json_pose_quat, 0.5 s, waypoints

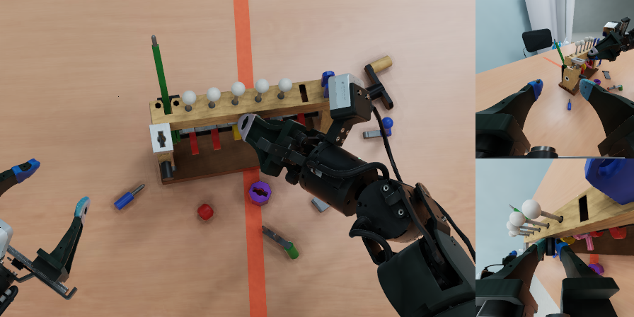R 323 -8 121, 64 67 -38, 7 -54 -84, 14. L 256 201 151, 78 -61 -10, -62 -78 -7, 59. Camera 40 25 918, 30 -2 -95, -6 -100 0
{"right": {"position": [0.323, -0.008, 0.121], "rotation": [0.460, -0.820, 0.132, -0.315], "gripper": 0.014}, "left": {"position": [0.256, 0.201, 0.151], "rotation": [0.196, 0.692, -0.267, 0.642], "gripper": 0.059}}

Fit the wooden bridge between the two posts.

{"right": {"position": [0.323, -0.010, 0.113], "rotation": [0.430, -0.835, 0.119, -0.321], "gripper": 0.000}, "left": {"position": [0.256, 0.202, 0.152], "rotation": [0.195, 0.692, -0.268, 0.641], "gripper": 0.060}}
